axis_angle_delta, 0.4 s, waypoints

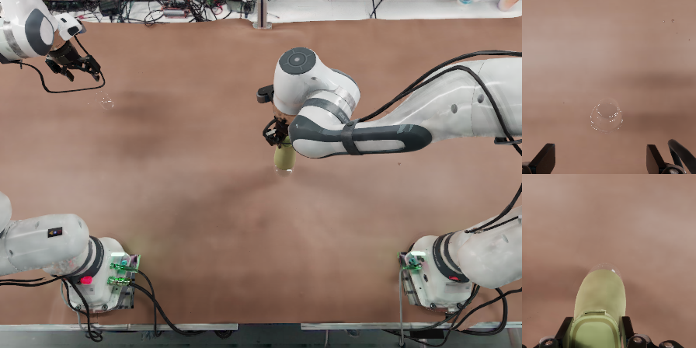R 315 -61 218, -1 -2 -100, 33 -94 2, 44. L 583 615 164, 0 0 -100, 0 -100 0, 81. Camera -87 14 1043, 34 0 -94, 0 -100 0

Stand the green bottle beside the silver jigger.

right position: 0.1 -0.1 -0.5; rotation: 0.72 -0.21 0.66 1.4; gripper: 0.3
left position: -0.8 -0.1 0.6; rotation: -0.17 0.30 0.94 0.7; gripper: 8.1
